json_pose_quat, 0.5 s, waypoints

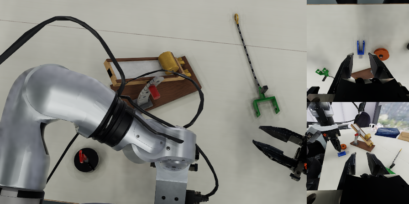R 229 -194 112, 39 91 -17, 92 -39 0, 24. L 178 -40 51, 8 -1 -100, -2 100 -1, 35. Camera 59 -22 681, 35 4 -94, 12 -99 0
{"right": {"position": [0.229, -0.194, 0.112], "rotation": [0.355, -0.639, -0.422, -0.536], "gripper": 0.024}, "left": {"position": [0.178, -0.040, 0.051], "rotation": [0.041, -0.010, 0.999, -0.006], "gripper": 0.035}}

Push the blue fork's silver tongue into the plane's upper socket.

{"right": {"gripper": 0.025}, "left": {"position": [0.183, -0.040, 0.012], "rotation": [0.038, -0.016, 0.999, -0.002]}}
